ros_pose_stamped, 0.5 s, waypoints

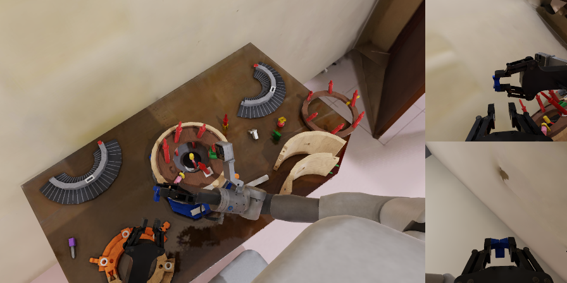R 375 -16 271, 50 67 54, 74 -1 -67, 25. L 344 45 230, 47 -73 49, -50 -68 -53, 22. Camera 130 48 901, 37 -31 -88, -65 -76 0
right_pose: {position: {x: 0.3748, y: -0.0158, z: 0.2707}, orientation: {x: -0.477, y: -0.002, z: -0.526, w: 0.704}}
right_gripper: {position: 0.0254}
left_pose: {position: {x: 0.3438, y: 0.0449, z: 0.2299}, orientation: {x: 0.343, y: -0.372, z: 0.850, w: 0.147}}
left_gripper: {position: 0.0220}

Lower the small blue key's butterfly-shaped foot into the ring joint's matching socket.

right_pose: {position: {x: 0.3738, y: -0.0155, z: 0.2688}, orientation: {x: -0.478, y: -0.003, z: -0.527, w: 0.703}}
right_gripper: {position: 0.0131}
left_pose: {position: {x: 0.3500, y: 0.0316, z: 0.2410}, orientation: {x: 0.327, y: -0.369, z: 0.858, w: 0.144}}
left_gripper: {position: 0.0208}
